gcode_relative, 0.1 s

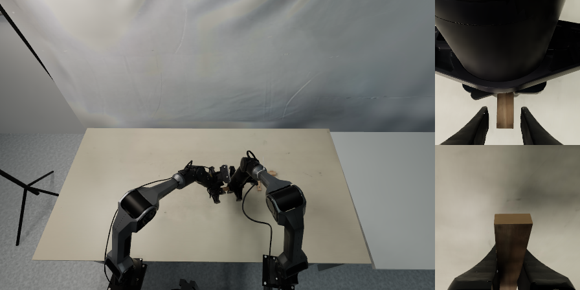R 319 -99 55, -8 33 -94, -99 -16 2, 14. L 314 -63 85, 9 -48 -87, -99 -16 -1, 35. Camera -99 -50 1043, 56 1 -83, 0 -100 -1

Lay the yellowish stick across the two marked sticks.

T1 G91 G1 X1.0 Y-3.3 Z1.3 A0.0 B0.0 C0.0 S3.5
T2 G91 G1 X-0.9 Y5.3 Z0.2 A-0.1 B-0.1 C-0.3 S35.2
